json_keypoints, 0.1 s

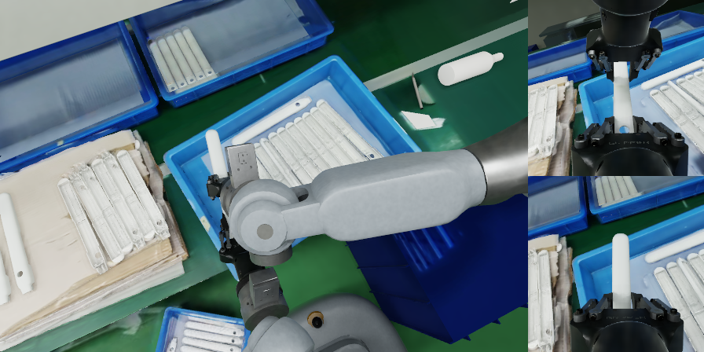R 591 112 154, 56 11 -82, -13 -97 -21, 28. L 509 128 135, 87 -2 -49, -14 -97 -21, 27. Camera 364 103 760, 29 -12 -95, -41 -91 -1
{"right": {"points": [523.9, 99.4, 252.7, 594.6, 135.2, 159.4, 588.4, 89.0, 149.3]}, "left": {"points": [404.7, 130.1, 194.4, 505.8, 105.4, 130.3, 512.4, 151.0, 140.2]}}

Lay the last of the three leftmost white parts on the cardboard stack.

{"right": {"points": [524.0, 99.2, 252.5, 595.6, 143.2, 160.8, 587.2, 80.3, 147.1]}, "left": {"points": [404.7, 130.2, 194.1, 507.8, 118.9, 133.0, 510.6, 138.3, 137.2]}}
